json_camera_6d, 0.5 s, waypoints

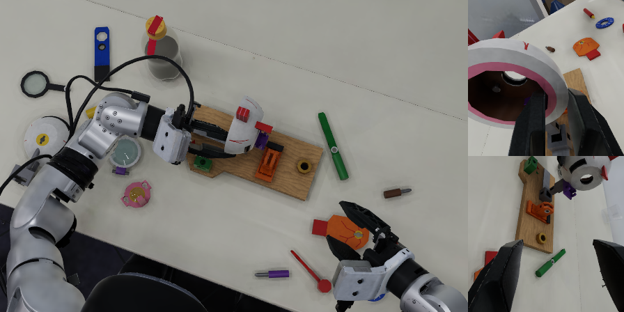R 147 95 805, -62 -52 59, 19 -82 -53, 56. L -7 -13 865, 94 30 15, -32 92 24, 15. Camera 941, 0 -26 -97
{"right": {"position": [0.147, 0.095, 0.805], "rotation": [-0.764, 0.216, -0.608, 0.191, -0.824, -0.533], "gripper": 0.056}, "left": {"position": [-0.007, -0.013, 0.865], "rotation": [0.070, 0.272, -0.960, -0.325, 0.916, 0.236], "gripper": 0.015}}

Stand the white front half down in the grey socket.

{"right": {"position": [0.174, 0.101, 0.809], "rotation": [-0.581, -0.353, -0.733, 0.594, -0.800, -0.085], "gripper": 0.057}, "left": {"position": [-0.007, -0.015, 0.868], "rotation": [0.074, 0.298, -0.952, -0.316, 0.912, 0.261], "gripper": 0.000}}
